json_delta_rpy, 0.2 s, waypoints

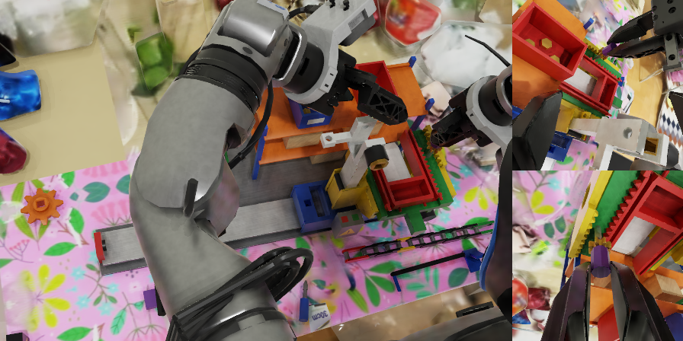R 277 -172 135, 23 11 -97, -37 93 2, 14. L 301 -70 199, -17 -78 -60, -76 -28 58, 80. Camera 20 194 715, 40 -21 -89, -28 -95 10

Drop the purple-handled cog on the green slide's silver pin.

{"right": {"position": {"x": -0.5, "y": -0.2, "z": -1.5}, "rotation": {"roll": 0.0, "pitch": 0.1, "yaw": 0.0}, "grip": 0.00}, "left": {"position": {"x": 3.0, "y": -3.7, "z": 10.6}, "rotation": {"roll": -1.0, "pitch": -1.0, "yaw": 0.0}, "grip": 0.99}}
